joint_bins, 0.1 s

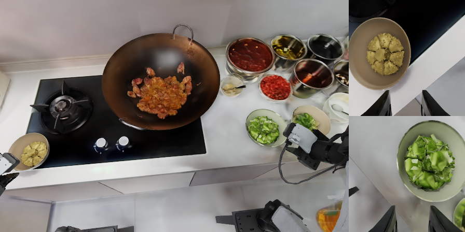R joints -43 65 58 -69 -28 -93, 212 -396 166, 48 21 -85, 74 -62 27, 31. L joints 57 81 67 -63 29 99, 222 497 156, 51 -11 -85, -64 -71 -29, 31. Camera 45 3 783, 45 -5 -89, -11 -99 0

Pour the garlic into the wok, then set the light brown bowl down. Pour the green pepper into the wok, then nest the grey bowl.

129 128 125 131 128 126 77 128 130 126 131 128 130 79
